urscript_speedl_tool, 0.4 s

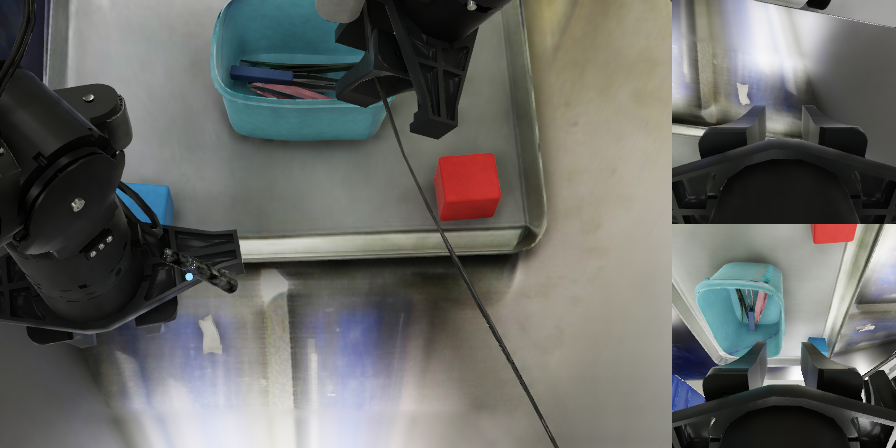R 31 588 367, -50 87 0, 2 1 -100, 32. L -118 627 205, 1 100 0, -98 1 -19, 31. Camera 713, 2 92 39, 100 -3 0

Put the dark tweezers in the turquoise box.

speedl(in_tool([0.007, 0.005, -0.009, 0.00, 0.01, 0.01]), a=5) # right
rq_move(160) # right
speedl(in_tool([-0.002, 0.011, -0.005, 0.00, 0.00, 0.00]), a=5) # left
rq_move(160) # left
